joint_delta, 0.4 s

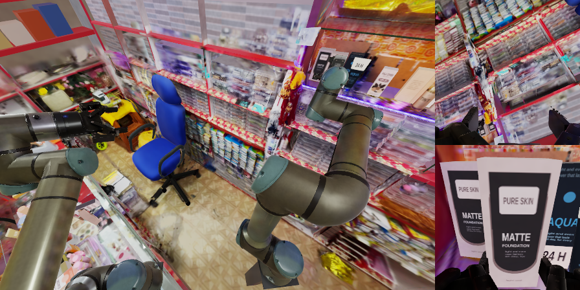R joints 50 -84 82 -155 -87 178, 650 -656 583, 73 -55 -40, -60 -80 2, 61. L joints 93 -114 101 -131 -140 53, 413 253 623, 56 -73 -38, 82 44 36, 87. Camera -75 -50 980, 67 -4 -74, -10 -99 -3

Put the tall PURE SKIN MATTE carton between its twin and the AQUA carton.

R498508493501502498500 L500500500500500500501
